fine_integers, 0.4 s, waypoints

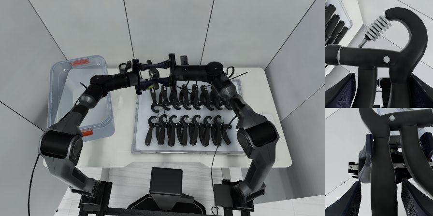R 389 54 356, 14 97 -19, -54 -8 -84, 46. L 420 67 311, 47 -84 -25, 54 5 84, 57. Camera -89 6 961, 47 2 -88, 3 -100 -1
38867,5409,35633,-16643,6054,2970,4625,41972,6666,31125,15922,8963,-33,5699

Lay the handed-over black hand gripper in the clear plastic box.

36202,-2304,33055,-18111,5836,1273,4668,42933,18593,31126,18481,11442,1800,1589
